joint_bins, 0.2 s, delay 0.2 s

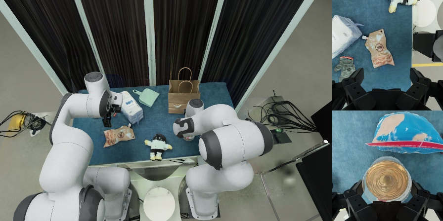R joints 4 -9 6 -166 1 155 -33, 334 -197 93, -3 -1 -100, -6 -100 2, 82. L joints 0 -41 0 -154 1 112 45, 325 250 309, -1 2 -100, -100 1 1, 85. Camera -191 -11 1220, 52 -3 -85, -3 -100 2

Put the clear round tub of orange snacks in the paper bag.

127 119 127 147 126 99 128 210 128 128 128 128 128 128 128 255
